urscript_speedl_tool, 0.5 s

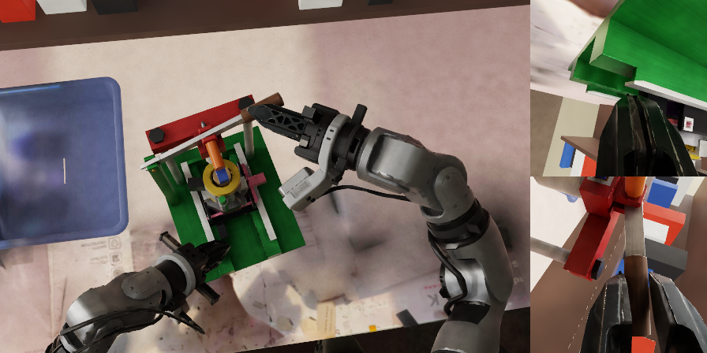R -6 649 261, -87 24 43, -32 -94 -13, 16. L -62 854 137, 57 66 49, -75 19 63, 2. Camera 899, 0 96 27, 100 0 0

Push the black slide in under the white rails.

speedl(in_tool([0.000, 0.000, 0.000, 0.00, 0.00, 0.00]), a=5) # right
rq_move(255) # right
speedl(in_tool([-0.007, 0.013, 0.004, -0.01, 0.00, 0.00]), a=5) # left
rq_move(246) # left
